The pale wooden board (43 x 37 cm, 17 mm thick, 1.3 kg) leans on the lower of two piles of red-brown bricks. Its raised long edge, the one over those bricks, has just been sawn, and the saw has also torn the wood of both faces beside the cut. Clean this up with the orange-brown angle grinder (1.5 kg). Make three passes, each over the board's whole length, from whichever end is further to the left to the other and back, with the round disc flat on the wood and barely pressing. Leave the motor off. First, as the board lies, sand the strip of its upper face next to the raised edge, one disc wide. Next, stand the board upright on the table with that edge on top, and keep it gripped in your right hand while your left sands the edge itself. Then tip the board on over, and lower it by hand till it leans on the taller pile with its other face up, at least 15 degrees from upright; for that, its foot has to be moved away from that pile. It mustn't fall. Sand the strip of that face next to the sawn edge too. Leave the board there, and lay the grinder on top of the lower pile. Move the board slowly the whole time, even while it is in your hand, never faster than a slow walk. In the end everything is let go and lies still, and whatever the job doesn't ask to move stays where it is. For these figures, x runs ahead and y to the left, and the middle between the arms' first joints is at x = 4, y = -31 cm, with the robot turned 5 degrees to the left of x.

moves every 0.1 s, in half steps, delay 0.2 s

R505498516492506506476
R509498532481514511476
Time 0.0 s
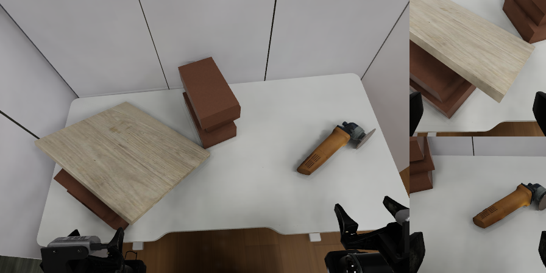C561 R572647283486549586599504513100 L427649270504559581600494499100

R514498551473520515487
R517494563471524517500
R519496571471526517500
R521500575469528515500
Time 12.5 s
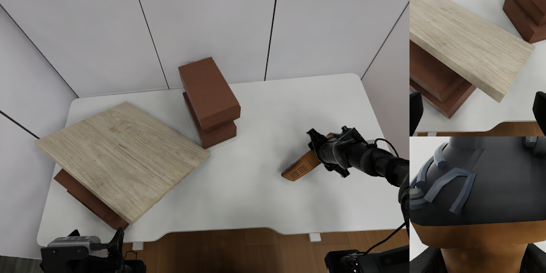C561 R574699335499591542556535425051 L427649270504559581600494500100

R442386579563480517490
R432382577565476521490
R444384576557480519490
R433382571561474523490
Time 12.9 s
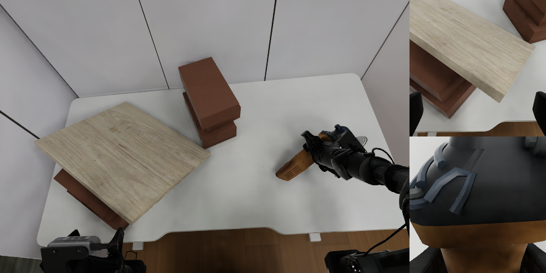C561 R569698337492585553560546435051 L427649270504559581600494500100

R443384571555480521490
R431382567561474525490
R441384567555480523490
R429386559557472529490
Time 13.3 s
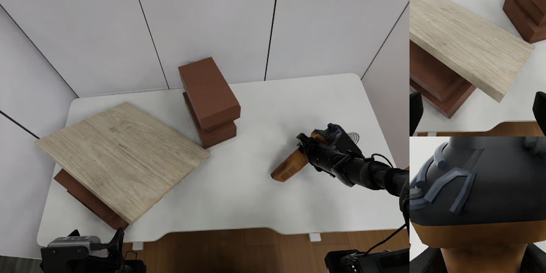C561 R563697337483579559563555445051 L427649270504559581600494500100

R421390552557466531490
R412396542556458537490
R406398536554454541490
R409400528550452542490
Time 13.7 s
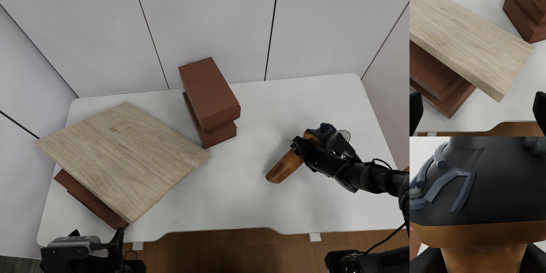C561 R557696337469572562564564457051 L427649270504559581600494500100

R411400522548454544490
R415404514546454548490
R422406506542454550490
R430414499540456550490
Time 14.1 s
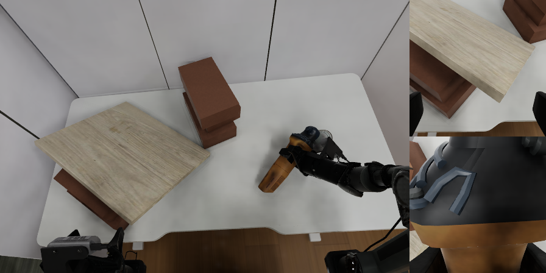C561 R547697333446563556562575475051 L427649270504559581600494500100

R436422495538456550490
R454440502532466540490
R471456511527476527490
R485464521523486517490
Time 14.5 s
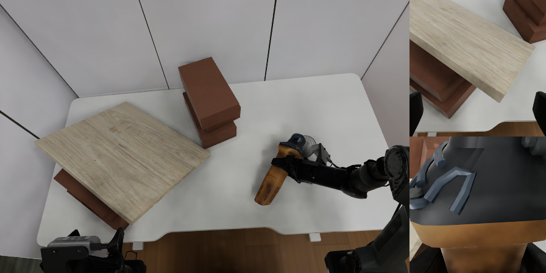C561 R540700326426553543552584486051 L427649270504559581600494500100

R489466528523492515490
R491466530519496515490
R490462534517500515490
R493470532516500511490
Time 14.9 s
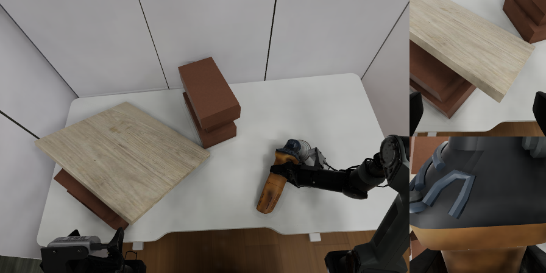C561 R539704322422551536552585491052 L427649270504559581600494500100

R495478530514502509490
R497484530512502507490
R497488528510502504490
R499494526508502502490
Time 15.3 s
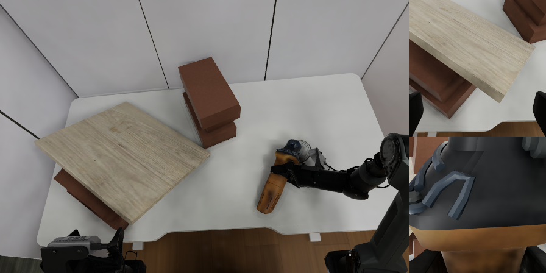C561 R539704322421550536551586492051 L427649270504559581600494500100

R499498524508502502490
R501504524506502500490
R501506524
R499504524
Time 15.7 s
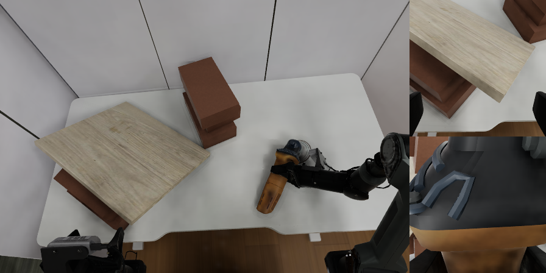C561 R539704322421549536550586492051 L427649270504559581600494500100

R499504524
R499504524
R499504524
R499504524
R499504524
R499504524
R499504524
R515484513506502500534 L517500515494512498467
R530466503508502504534 L535500528488522495467
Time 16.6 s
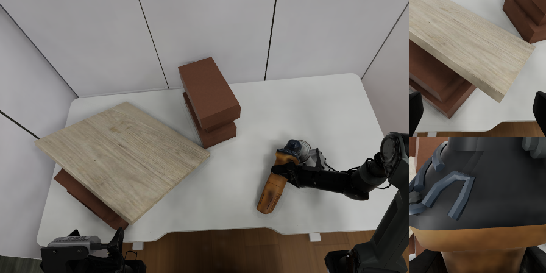C561 R539704322420549536549587492051 L427649270504559581600494500100

R548450492510504502529 L548500540482530493479
R557438481512504499509 L558498545482534491500
R547436482516504497500 L552496540486528491500
R551440486521508489500 L558496545486530489500
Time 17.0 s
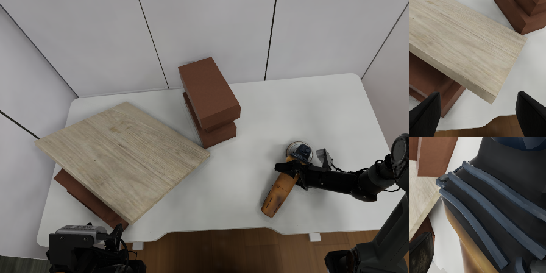C561 R545701321421549538550586491084 L431650274512565575599493490067

R558440491525510479500 L568496551483534487500
R542450498523508483500 L554494541489526487500
R540464506521510479500 L558494543489524487500
R540476508519512475500 L564498545485526485500
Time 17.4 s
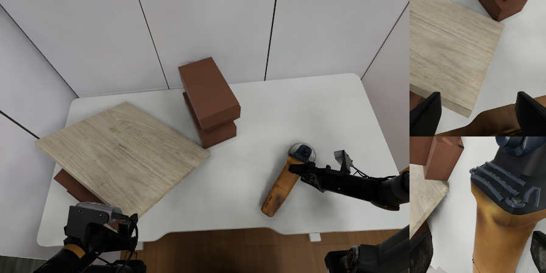C561 R554693318427551545556583496086 L440652281527572564596486475067

R538484508517512475500 L558498543487524487500
R539486512517514473500 L564500543487524485500
R541486516517516473500 L570502547487524485500
R541486518517516473500 L568504545485522485500
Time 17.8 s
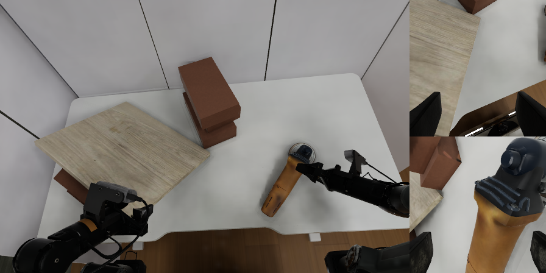C561 R559690317435555553565576500086 L448653287539576552591478464067

R541486520517516473500 L574506545485522483500
R543486520517516473500 L578510546485522483500
R543484520515518471500 L582512548485522483500
R531486515513512479500 L558506535491514488500
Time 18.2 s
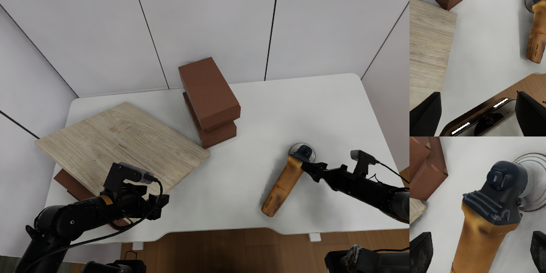C561 R564688319448559561575566501086 L458655293550578538584468456067

R531486513511512478500 L558508535491512488500
R533484514513512479500 L566514535489514487500
R539482516513516475500 L578518542487516485500
R531484513511512480500 L561512533491512488500
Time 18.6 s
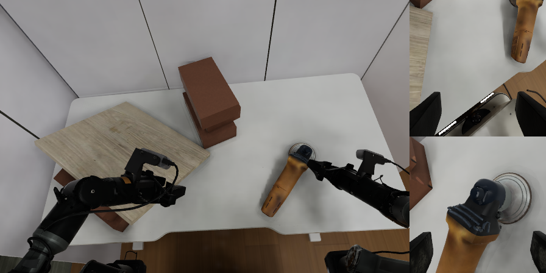C561 R570687320460561568583556498086 L468659299557578526577460451067

R533482514511514478500 L563514531491510488500
R535478512511514476500 L569516531491512488500
R541474512511516472500 L580524536489512485500
R534478510509514480500 L561516527493508488500
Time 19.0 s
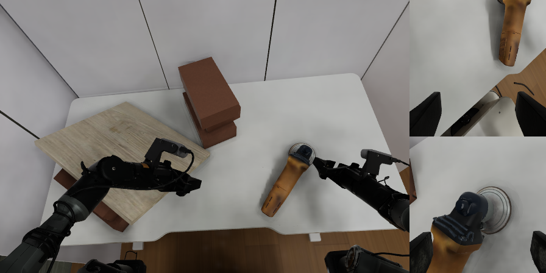C561 R575686322472562573588547495086 L478663304563576515571452449067

R536476508509514480500 L563518525493508488500
R540472508509516478500 L569522527493508488500
R546468508511518474500 L581530530491510488500
R536474508509514482500 L561520523492508490500
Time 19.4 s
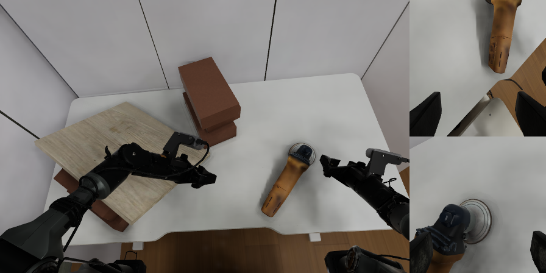C561 R581684322485562577593536490086 L488668308567574507566445448067

R536468504507516482500 L561522521493506488500
R540460502507518480500 L567524523493506488500
R548452500509520476500 L579532526493508486500
R538460504509516482500 L561522519494506490500
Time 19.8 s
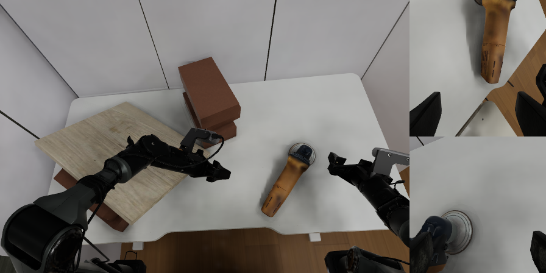C561 R586681322498561579595526483086 L497673312571571500561440448067

R538448502509516482500 L563524517495506488500
R542436498507516480500 L569528517495506488500
R550422494507520478500 L579534518493506486500
R536438498507516484500 L561524513495504488500
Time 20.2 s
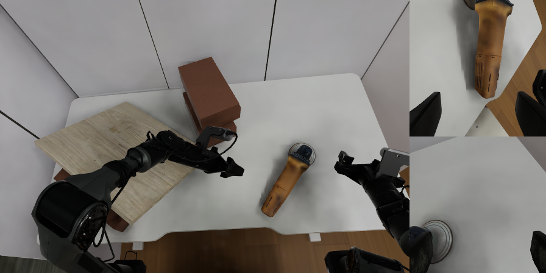C561 R593676321512559580595516474086 L507679315574567496556435448067

R529438489503512488500 L562524511497504488500
R523434479500510490500 L568528511497504488500
R525426473500510490500 L576534512497506488500
R517440479500506494500 L562528507496504490500
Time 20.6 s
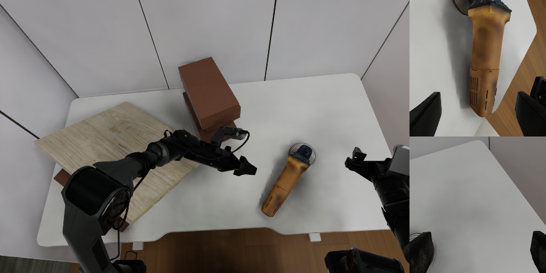C561 R599668319525557578594506466086 L517685318577563491551431449067

R505446482 L552522504496502490500
R499448482500500498500 L548516500498502492500
R497448484 L546516500498500492500
R497452486 L540512498500500494500
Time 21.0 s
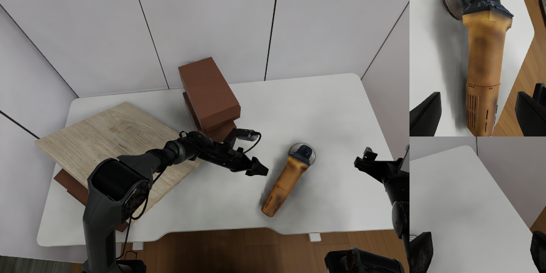C561 R602661315529558576593503462086 L525691319579561488548428450067

R498458490 L534510500
R498462492504498498500 L528506501500500494500
R498462494 L526504501
R496464496 L524504501
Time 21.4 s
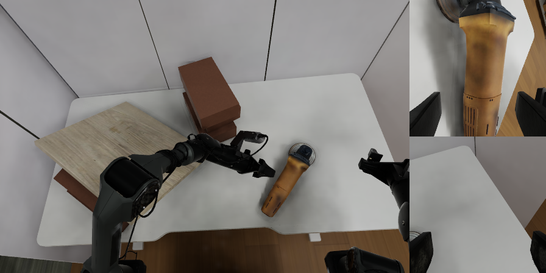C561 R602656312530560575593501462086 L531695318580559488546427450067

R496464496 L524502499
R496464496 L524502499498502496500
R498466498 L520500499
R498472500 L514498499
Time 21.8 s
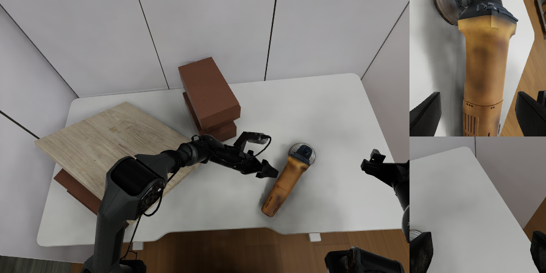C561 R601653310530559575593500463086 L533696319580558488546427450067

R498476502 L510494496
R498478504 L510494496
R498478504 L510492496
R498476504506500498500 L508494496
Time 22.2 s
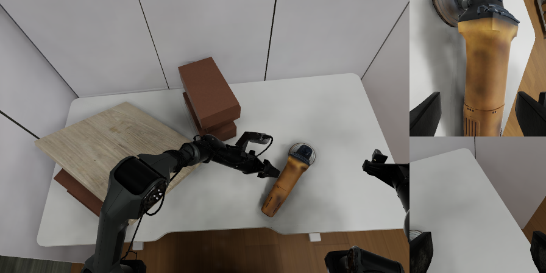C561 R601652309530559575593500463086 L534697319580558488545427449067

R498480504 L506494496
R500488502 L506494496
R500496502 L504496496
L502498498
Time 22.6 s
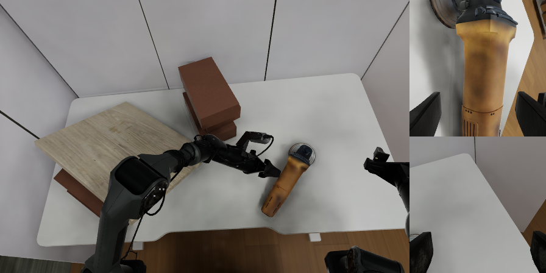C561 R601650310530557576593501463086 L535697319581558487545426449067

hold
hold
hold
hold
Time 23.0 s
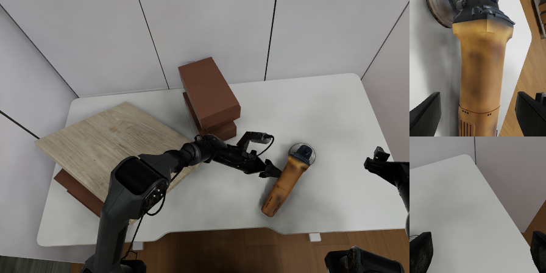C561 R601649310530557576593501463086 L536696318581557487544426450067

L525512489502502502500
L545522480502506504500
L543522480502504504500
L541528488
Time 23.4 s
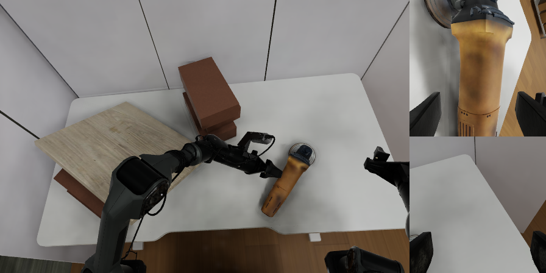C561 R601649310530557576593500463086 L537697318581557486543425449067

L532530497
L532532501
L526524501
L522520503
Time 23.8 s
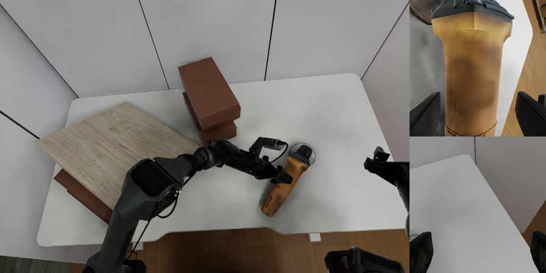C561 R601649310530557576593500463086 L544701314580558484543426448067

L520516505
L516514505
L516514505
L514514505
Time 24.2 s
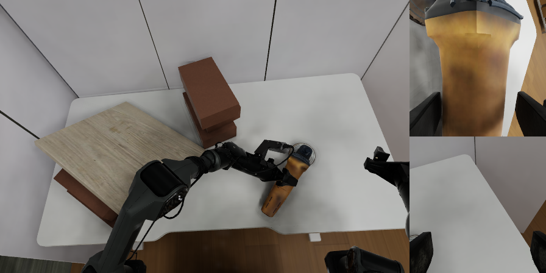C561 R601649310530557576593500463086 L548704314580558484543426448067

L514512505
L512512505
L508508504
L504506506
